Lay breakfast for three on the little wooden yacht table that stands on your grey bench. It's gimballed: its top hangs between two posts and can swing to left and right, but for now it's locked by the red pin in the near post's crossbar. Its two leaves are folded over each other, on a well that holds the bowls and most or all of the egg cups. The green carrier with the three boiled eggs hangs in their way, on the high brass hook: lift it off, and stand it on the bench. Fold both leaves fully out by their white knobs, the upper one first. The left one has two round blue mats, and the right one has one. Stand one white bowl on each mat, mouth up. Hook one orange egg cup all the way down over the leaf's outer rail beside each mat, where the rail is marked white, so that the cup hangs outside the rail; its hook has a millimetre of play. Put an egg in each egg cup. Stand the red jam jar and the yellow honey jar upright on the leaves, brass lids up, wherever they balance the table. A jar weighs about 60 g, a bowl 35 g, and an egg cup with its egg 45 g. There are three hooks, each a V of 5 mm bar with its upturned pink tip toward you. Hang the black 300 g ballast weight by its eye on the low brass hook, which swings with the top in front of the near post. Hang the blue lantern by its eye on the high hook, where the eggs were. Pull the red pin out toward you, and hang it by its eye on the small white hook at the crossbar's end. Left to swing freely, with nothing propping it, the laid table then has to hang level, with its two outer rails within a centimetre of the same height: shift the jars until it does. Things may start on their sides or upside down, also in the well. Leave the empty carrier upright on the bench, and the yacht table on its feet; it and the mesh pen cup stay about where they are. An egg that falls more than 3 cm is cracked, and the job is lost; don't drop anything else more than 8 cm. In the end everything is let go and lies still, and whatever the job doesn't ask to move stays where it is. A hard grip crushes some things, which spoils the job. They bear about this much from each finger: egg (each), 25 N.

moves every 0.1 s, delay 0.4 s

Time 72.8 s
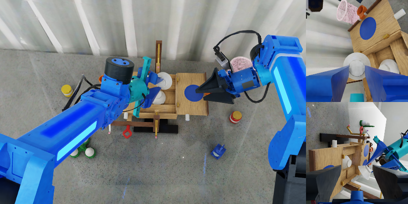C565 R535654328413548492452412499063 L509659340565556551476579444027

R499498501498502502500 L508494494534521506490
L509495494536519506490
L509496493537518506490
L509497493537517505490
L510496492538516505490
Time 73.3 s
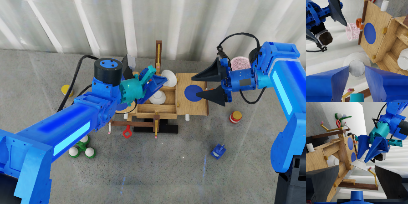C565 R531649332405532502469407520069 L511655338580539545458591496027

L509497492538515505490
L510497491538515505490
L510497490538515504490
L510498490538515504490
L510498490538513504490
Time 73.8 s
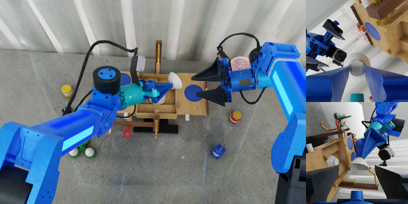C565 R531649332405531502470407520069 L515655335589523539458574552027

L509497491538512504490
L508496492530509503490
L506497494522506502490
L504498496512503500490
L502499497506502500490
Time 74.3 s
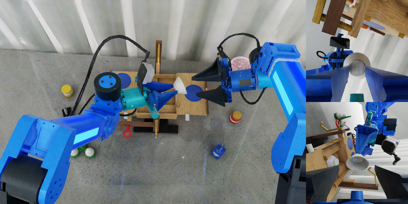C565 R531649331405531502470407520069 L519655332595510529470531590027

L501500498
L501500498
hold
hold
hold
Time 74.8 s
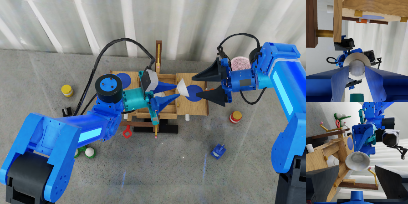C565 R531649331405531502470407521069 L520654331597506524475508597027

hold
hold
R492502500
R485503500
R482504502
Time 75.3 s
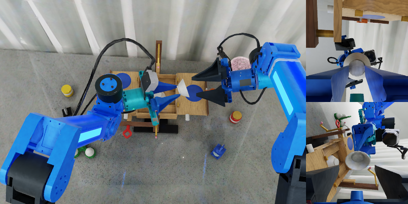C565 R531649331405531502470407521069 L520653331597505524476507597027

R482504502
R489503502
R497501503
hold
hold
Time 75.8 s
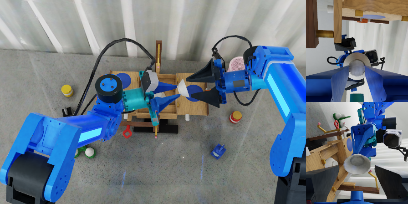C565 R528650331405531502470407521069 L520653331597505524476507597027

R500500501500500500460
R500500501500500499460
R500501501501500500460
R500501501501500500460
R500501500500500500460
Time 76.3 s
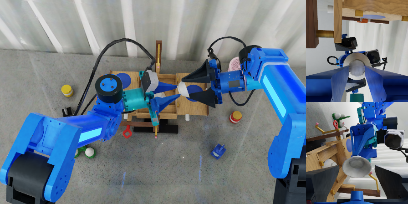C565 R525650331405531502470407522063 L520653331597505524476507597027

R500500500500500500460
hold
hold
hold
hold
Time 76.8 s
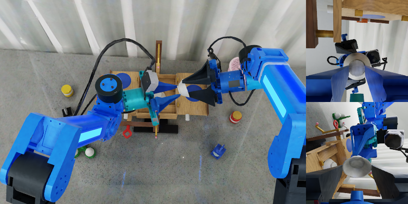C565 R525650331405531502470407521055 L520653331597505524476507597027

L500500500499500500514
L500500500499500500513
L500500500499500500511
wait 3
R507499500500500499490 L487499497
R513497501501499497490 L474499495499499501500
R514505503506496488490 L455498495494494507500
R509515503510492479490 L444497498490488512500
R505520504514489473490 L439497498487486516500
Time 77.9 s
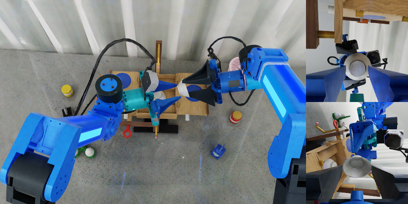C565 R525650332405531502470407521055 L520654330597506523476507597039

R505522505515489470490 L437502498484485518500
R507523505515489469490 L437505495482485519500
R508521508516489469490 L436505495482484519500
R510516510518488470490 L437503495484485518500
R509516511518488469490 L438501495484485518500
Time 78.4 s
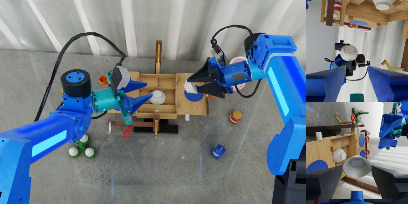C565 R530652334416554500446416504055 L497650330591523535461515591039

R509517511517488469490 L453502495487489514500
R510517512517489469490 L467502495491493510500
R511516512517490470490 L485502497496497505500
R511514513517490471490 L494500499
R508512511513493480490 L499498501
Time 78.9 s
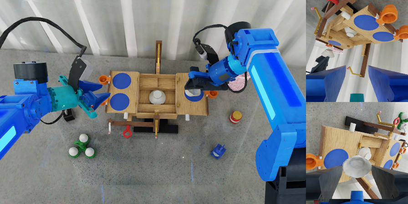C565 R532661336450586504416452475055 L468650329569556545435522572039

R506512509509496488490 L499498501
R505509507505498494490 L499498501
R503506506503499496490 L499498501
R501503504 L500498501
R501503502
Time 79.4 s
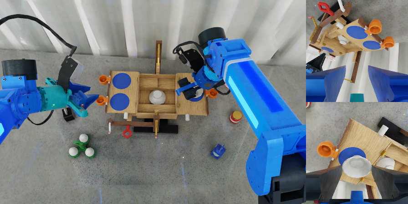C565 R534669339484597518411494455055 L462651327563563545430522568039

R501503502
R501502502
R501502502
R501502502
hold
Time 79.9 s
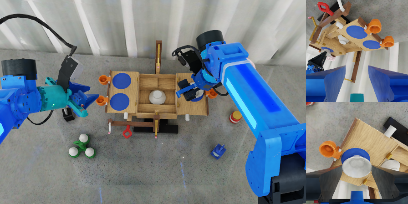C565 R535670340487597520411498454055 L462650328563563545430522568039

hold
hold
hold
R500500500500500500515
R500500500500500500515
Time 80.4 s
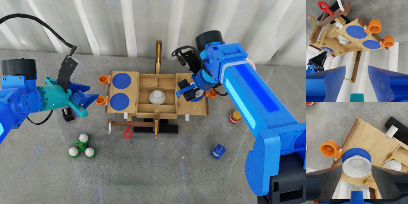C565 R535671340488597521411499454055 L462650328563563545430521568039

R500500500500500500513
hold
hold
hold
R500489496500504501500
R500478492499507502500
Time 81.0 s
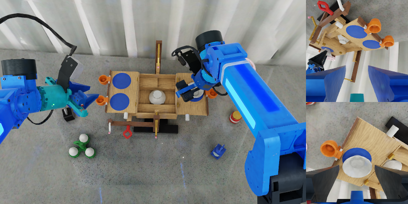C565 R535671341488597521411499454069 L462650328563563545430521568039

R495478488497519505493
R489484487496529508493
R486492486494535509495
R485493486493537509500
R486491487494538510500
R487490487494539510500
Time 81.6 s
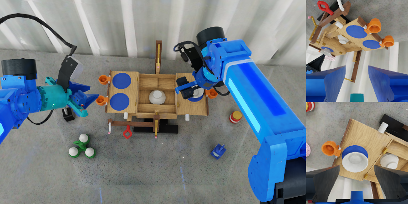C565 R534666338488597521406496467065 L462650328563563545430521568039

R487491488494539509492
R486492489494538509492
R487494490494538509495
R488495492494538510500
R488498495494538509500
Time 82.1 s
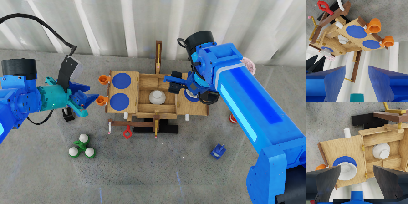C565 R527663333487597520404483522061 L462650328563563545430521568039

R488500498494538509500
R488503502494538509492
R489507505494539509492
R490510507493539509500
R490511508493538509500
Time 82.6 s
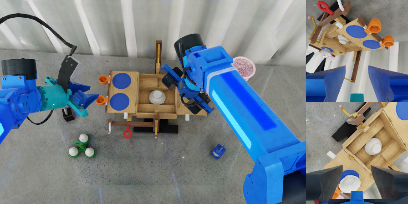C565 R521662330485597519430476568055 L462650328563563545430521568039

R491512509494538509500
R491512509494538509500
R490512509493538509492
R490512509493538509492
R490512508493538509495
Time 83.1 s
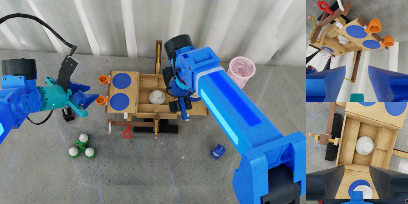C565 R515665333484597520482477596047 L462650328563563545430521568039

R491512508493538509500
R492512508493537508500
R493512507493535507500
R496510504494526505500
R499507501495519503500
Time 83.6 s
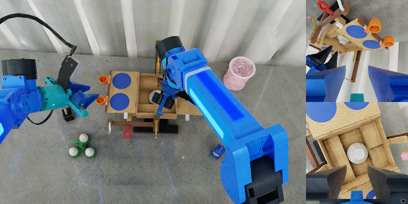C565 R510671338482596522545488589040 L462650328563563545430521568039

R501504499497510501500
R502502497498505500500
R502502497
R503502497
R503501497
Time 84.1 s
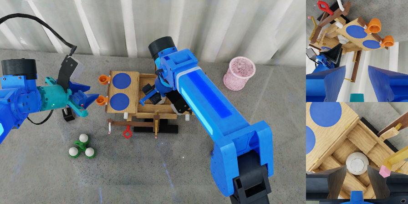C565 R506675342482595524576498565040 L462650328563563545430521568039

R503501497
R502501498
R502501498
R502501499
hold
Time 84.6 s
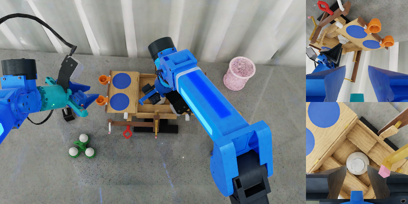C565 R506675342482596523578499562040 L462650328563563545430521568039

hold
hold
hold
hold
R499503501
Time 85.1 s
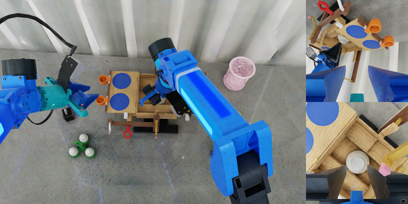C565 R507676342483596523579499562040 L462650328563563545430521568039

R498508502
R498510502
R498512502
R498508501
R498505501
R498503500
R499503500
R499503500500500500489
R499503500500500500489
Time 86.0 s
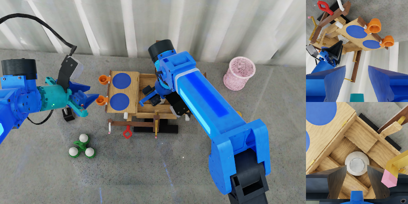C565 R507678342483596522579499562040 L462650328563563545430521568039

R499503499499500500494
R499503499
hold
hold
R500500499
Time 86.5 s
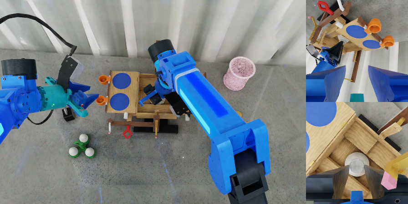C565 R507678342483596523579499562030 L462650328563563545430521568039

R500502500
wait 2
R500500500500500500471
R500500500500500500471
R500500500500500500473
R500500500500500500473
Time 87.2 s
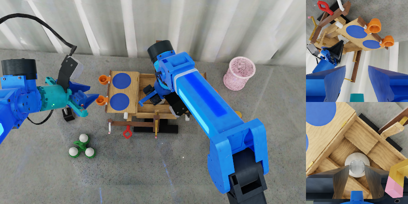C565 R506679342483596522579499562029 L462650328563563545430521568039

R500500500500500500473
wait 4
R500493500 L503500501494499496509
R500486500 L507500502488498492509
R499482500507493499490 L513502501479496486505
R499482499513486498490 L518503499473495482500
R497480503521478497490 L520502499470494479511
R495478506526474497490 L520501499469494479511
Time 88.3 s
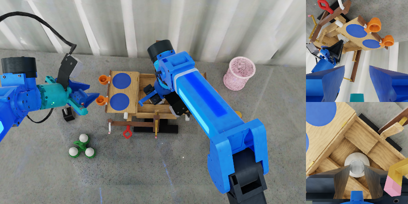C565 R506678342483596522579499562028 L462650329564563544430525567045

R495478507528471496490 L519501499469494479506
R495478508529471496490 L519501499469494479500
R495477507529470496490 L519500499469494479512
R495476507529470497490 L520499500469493479512
R495475507529470497490 L519499500470494480507
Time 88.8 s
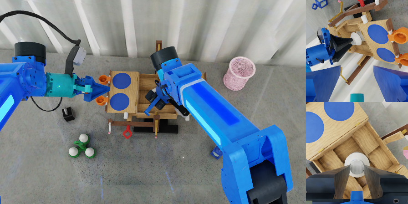C565 R506674340480592534563486576028 L469650330576559527436561546057

R494475506529470497490 L517499501472494481500
R494475505530470496490 L512499500479496486500
R494474504530470496490 L508499501486497490500
R495473504530471496490 L504499501493499495500
R495473502530470497490 L502501500497500498500
